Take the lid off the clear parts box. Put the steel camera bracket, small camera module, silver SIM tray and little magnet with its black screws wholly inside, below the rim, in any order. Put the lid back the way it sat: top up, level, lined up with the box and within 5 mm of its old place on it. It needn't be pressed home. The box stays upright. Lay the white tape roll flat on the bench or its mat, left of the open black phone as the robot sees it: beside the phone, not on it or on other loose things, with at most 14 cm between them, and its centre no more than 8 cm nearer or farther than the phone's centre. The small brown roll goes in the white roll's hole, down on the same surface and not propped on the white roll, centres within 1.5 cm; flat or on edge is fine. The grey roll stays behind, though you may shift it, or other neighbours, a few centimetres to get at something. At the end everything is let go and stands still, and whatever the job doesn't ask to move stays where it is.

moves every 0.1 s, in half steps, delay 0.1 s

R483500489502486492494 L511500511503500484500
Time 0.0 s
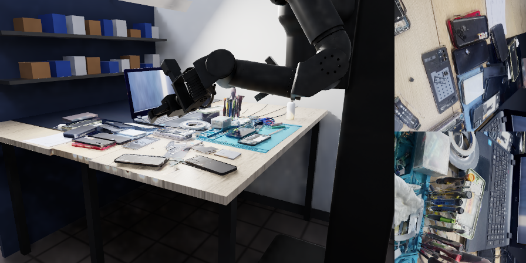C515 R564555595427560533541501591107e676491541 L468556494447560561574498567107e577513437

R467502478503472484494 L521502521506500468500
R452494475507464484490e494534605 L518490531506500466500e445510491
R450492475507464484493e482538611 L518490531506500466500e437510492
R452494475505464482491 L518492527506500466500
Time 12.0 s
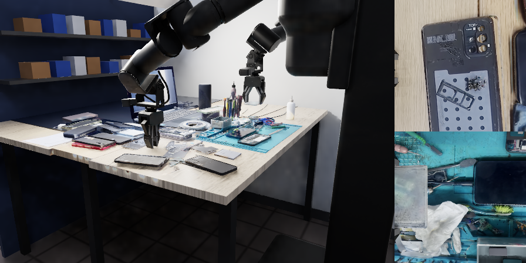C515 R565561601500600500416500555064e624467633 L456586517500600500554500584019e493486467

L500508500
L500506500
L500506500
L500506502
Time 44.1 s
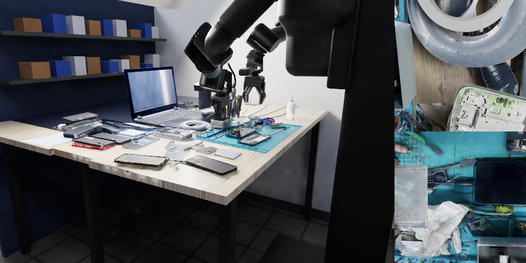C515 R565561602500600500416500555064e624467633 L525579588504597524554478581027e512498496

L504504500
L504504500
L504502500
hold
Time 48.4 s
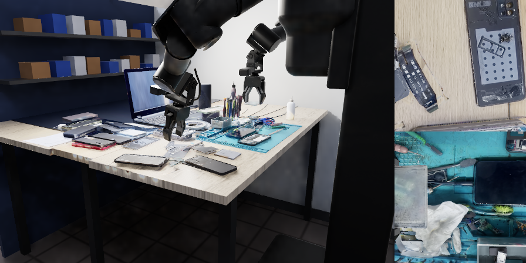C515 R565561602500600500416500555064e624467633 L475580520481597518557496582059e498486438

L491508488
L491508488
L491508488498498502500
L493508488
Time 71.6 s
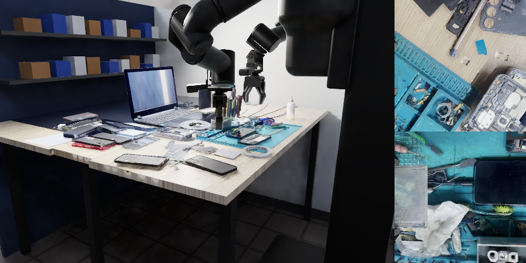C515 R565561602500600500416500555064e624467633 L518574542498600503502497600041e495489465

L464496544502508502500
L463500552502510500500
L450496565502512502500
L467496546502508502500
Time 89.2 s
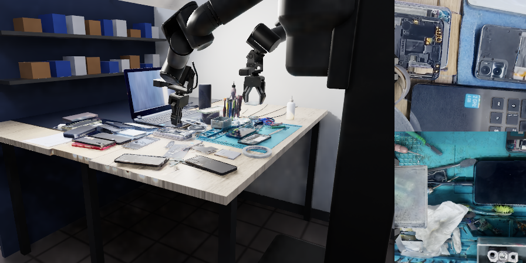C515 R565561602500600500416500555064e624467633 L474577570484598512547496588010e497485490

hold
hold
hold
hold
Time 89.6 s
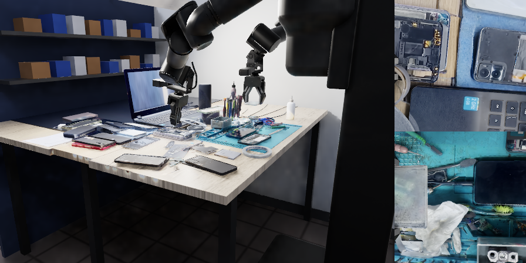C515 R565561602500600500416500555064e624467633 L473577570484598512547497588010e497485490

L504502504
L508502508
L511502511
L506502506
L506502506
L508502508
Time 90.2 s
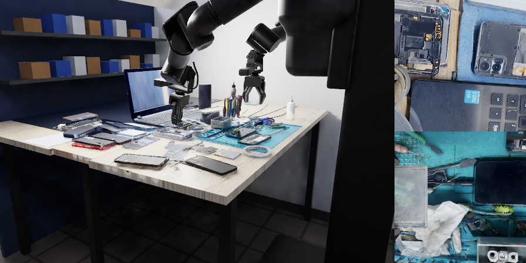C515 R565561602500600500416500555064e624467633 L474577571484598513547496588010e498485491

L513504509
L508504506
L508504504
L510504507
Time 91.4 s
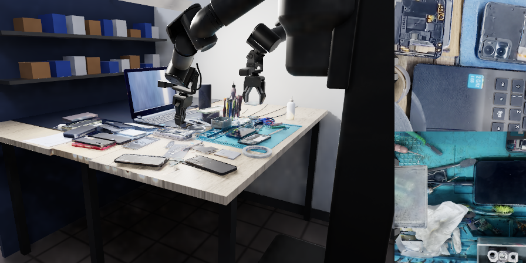C515 R565561602500600500416500555064e624467633 L478579576484598513547496588010e500486495

L506510500
L506512502
L504514502
L504516500
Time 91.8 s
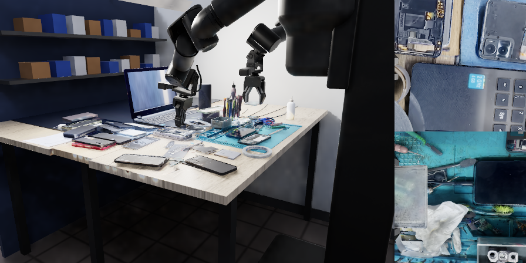C515 R565561602500600500416500555064e624467633 L478580576484598513547496588010e501486497

L500500500
L500500500
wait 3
L506500500
L510500499
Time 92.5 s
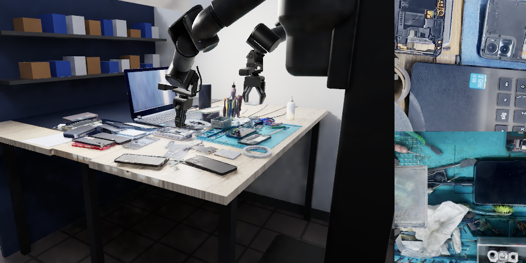C515 R565561602500600500416500555064e624467633 L478581576484598512547497588010e502486497

L510508499
L506514498
L504514498
L502514498
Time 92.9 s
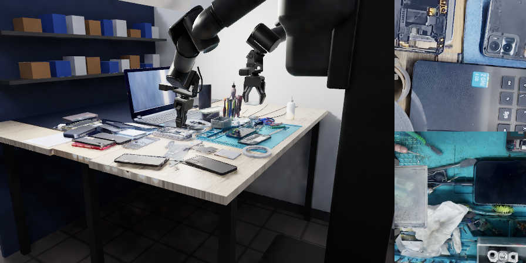C515 R565561602500600500416500555064e624467633 L479582576484598513547496588010e502487497

L500500500
L500500500
hold
hold
L498496496492500504490
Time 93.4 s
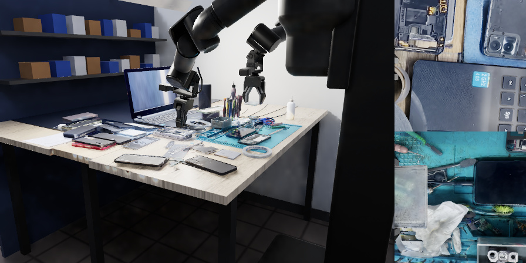C515 R565561602500600500416500555064e624467633 L479582576484598512547497588011e503487498

L494492492483500511490
L496490496481500513490
L500498502490500507490
L502508502
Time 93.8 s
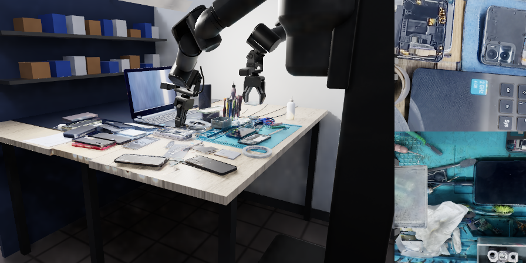C515 R565561602500600500416500555064e624467633 L478581575477597503547508588011e504486502

L498510498
L504508502502500498490
L500500500500500500490
L500500500
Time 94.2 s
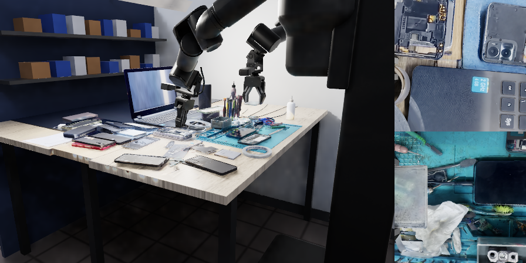C515 R565561602500600500416500555064e624467633 L478582575478597502547509588011e505486503

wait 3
L504500498502500500490
L510500495504502498490
L510508495506502496490
L504514498508500494490
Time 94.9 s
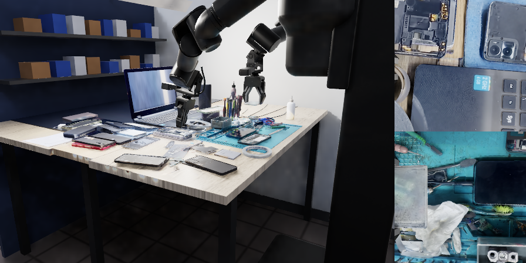C515 R565561602500600500416500555064e624467633 L479582575478598504547507588011e504486501

L504510500506500496490
L500500500500500500490
L500500500500500500490
hold
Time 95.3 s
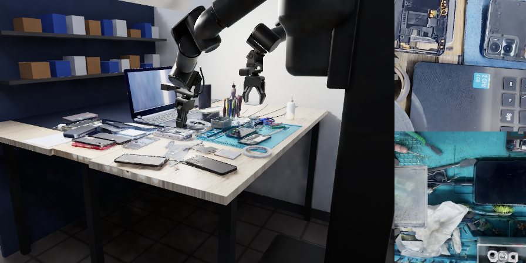C515 R565561602500600500416500555064e624467633 L479582576480598507547503588011e504487500

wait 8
L500498500500500500514
L500496500500500500507
hold
hold
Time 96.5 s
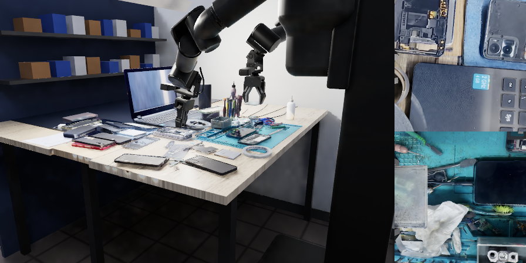C515 R565561602500600500416500555064e624467633 L479582576480598508547503588018e503487499

L504484500
L506472500
L506464500
L504462500
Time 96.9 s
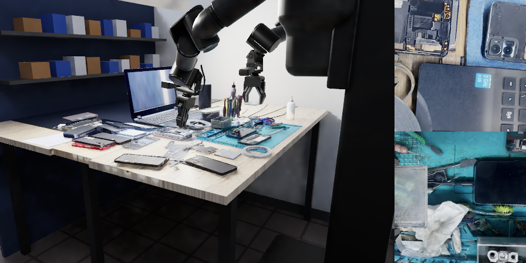C515 R565561602500600500416500555064e624467633 L480579575480598507548503588017e502486497

L502476502
L500490504
L500496502
hold
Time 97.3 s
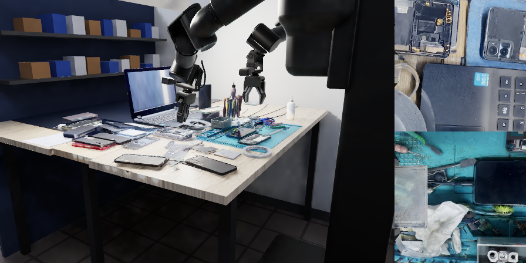C515 R565561602500600500416500555064e624467633 L480575575480598507548503588017e500486495

hold
hold
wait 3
L522500505498494494532
L547500509495488488532
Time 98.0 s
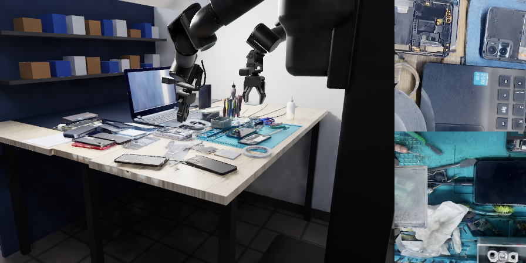C515 R565561602500600500416500555064e624467633 L481575575480598507547503588022e500486495

L565506514495486486522
L565510512495486486506
L549522509495492490500
L530534506498496494500
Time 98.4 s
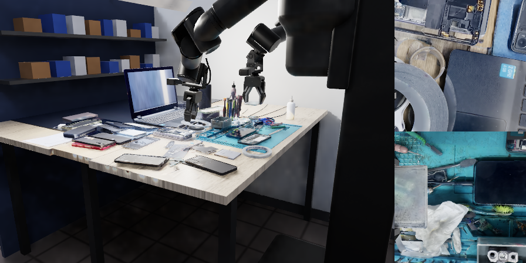C515 R565561602500600500416500555064e624467633 L491575578488599502538502592048e504488498

L514538501
L506536498
L502522498
L504510498500500500472
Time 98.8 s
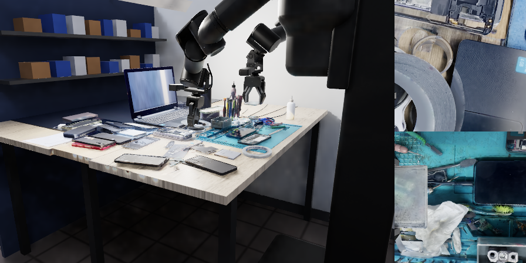C515 R565561602500600500416500555064e624467633 L493581578490599502537502593048e507490501

L504504500500502500472
L504504498500502500481
L502504498500500500490
L502504498500500500491
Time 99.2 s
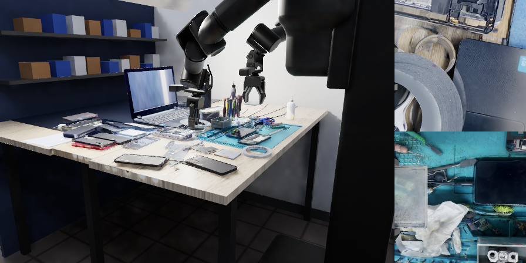C515 R565561602500600500416500555064e624467633 L493582578490599502537502593031e507490501

L502504498500500500491
L502494498
L502484498
L498474502
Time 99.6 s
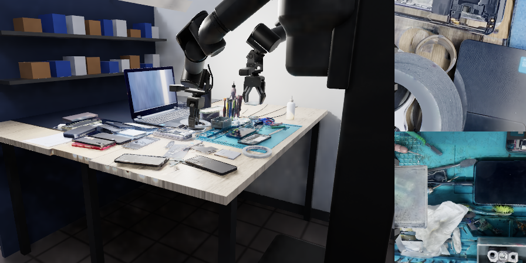C515 R565561602500600500416500555064e624467633 L494581578490599502537502593031e507490501

L492470506
L490478509
L494490506
L498496502
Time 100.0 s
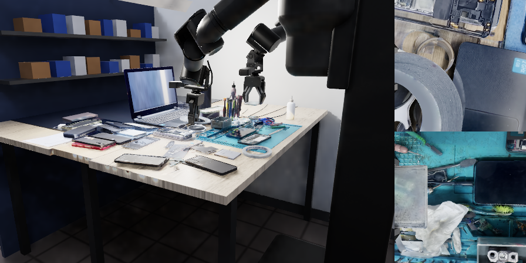C515 R565561602500600500416500555064e624467633 L493578578490599502537502593031e505489500

L498496502
L498496502
L498496502
L498496502
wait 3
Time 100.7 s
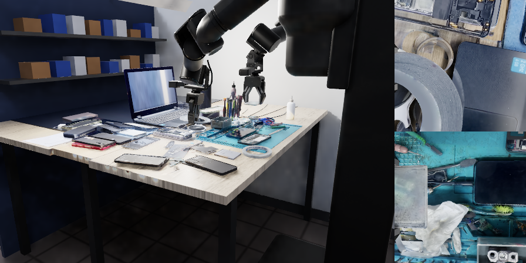C515 R565561602500600500416500555064e624467633 L493577578490599502537502593031e505489500

hold
L500496500494500502490
L500490500490500505490
L509492512494502504490
L513498515
L513502513
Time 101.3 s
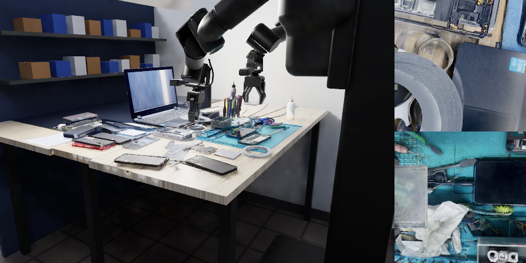C515 R565561602500600500416500555064e624467633 L494576579488599498537507593031e507488503

L506502508
L504502506
L506500508
L509500512
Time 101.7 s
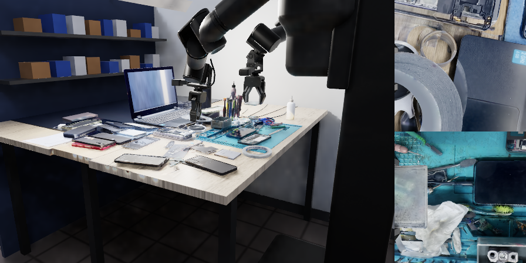C515 R565561602500600500416500555064e624467633 L495576581488599498537507593031e508488505

L509500512
L506502508e501490512
L502502504e498490506
L496500500
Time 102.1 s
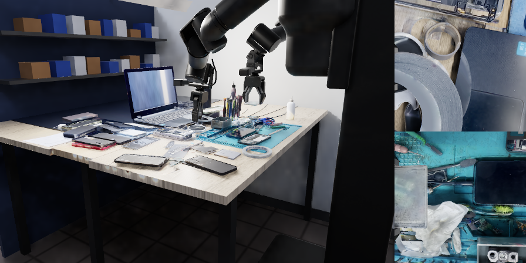C515 R565561602500600500416500555064e624467633 L497576583488599498537507593031e509487506

hold
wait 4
L500506502504500498490
L502510502508500494490
L500514496508500494490
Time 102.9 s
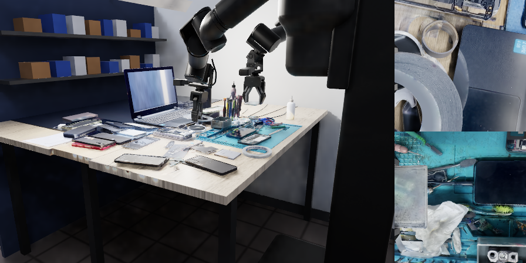C515 R565561602500600500416500555064e624467633 L497576584488599500537505593031e509487506

L500516496508500494490
L502510498506500496490
L500510496
L502512498
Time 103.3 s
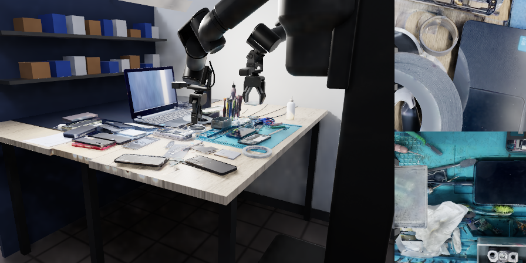C515 R565561602500600500416500555064e624467633 L497579583492600504538499593031e508488504

L502516498
L504514500
L502514498
L500500500
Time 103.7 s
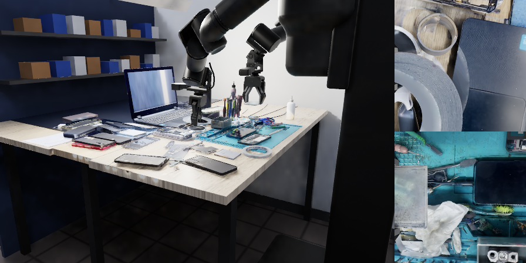C515 R565561602500600500416500555064e624467633 L497580584492600505537499593031e509488505

L500500500
hold
hold
hold
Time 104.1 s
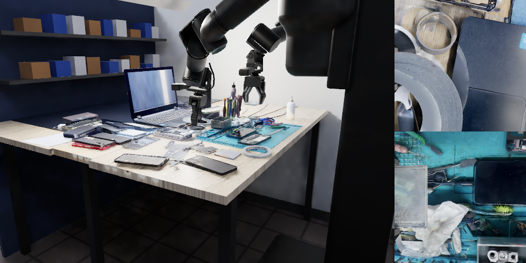C515 R565561602500600500416500555064e624467633 L497580584492600505537499593031e509488506

hold
L500500500500500500517
L500500500500500500517
L500500500500500500513
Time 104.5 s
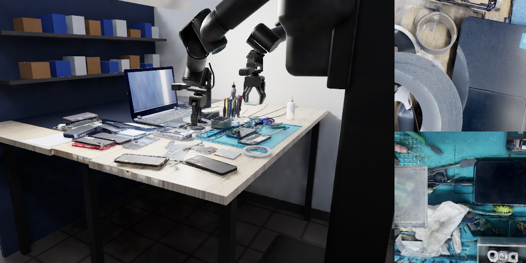C515 R565561602500600500416500555064e624467633 L497580584492600505537499593038e509488506

hold
hold
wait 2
L500486500
L500472500
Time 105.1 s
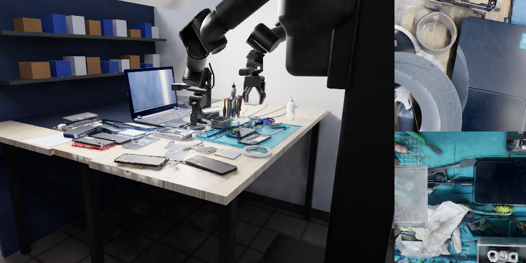C515 R565561602500600500416500555064e624467633 L497580584492600504538499593046e509488505

L492470498502484496500
L486478493504468492500
L483488487501462490493
L485494485501462488493
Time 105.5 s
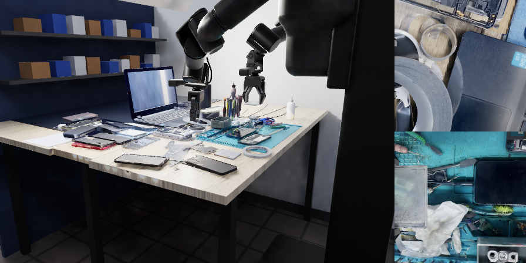C515 R565561602500600500416500555064e624467633 L495575583495600504523497597046e506488502

L485496489501462488492
L485500487501462490500
L485502487501462490495
L485504485501462488500
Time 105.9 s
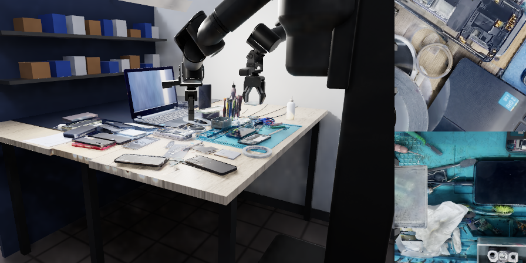C515 R565561602500600500416500555064e624467633 L491574581501600505496495600037e506491498

L483504485501462488495
L483504485501462488500
L483504485501464488495
L483504485501464490500
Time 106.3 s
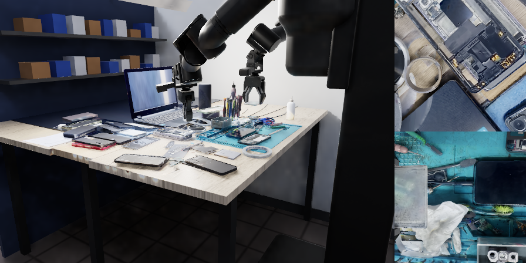C515 R565561602500600500416500555064e624467633 L487574578507599507468495595032e506493496

L491504488502478494500e492496492
L495506490502480494500e492494494
L483502491500476496500
L486502493500476494500
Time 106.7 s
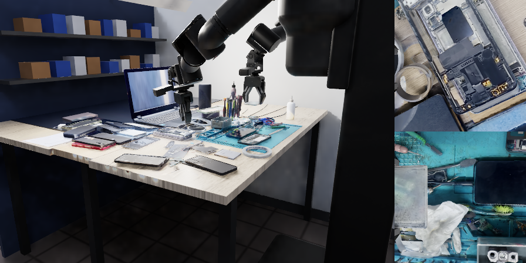C515 R565561602500600500416500555064e624467633 L485575576511599510451497587030e506493494

L492508494500480494500
L496510496502480494500
L500508498502486494500
L500510496500488494500
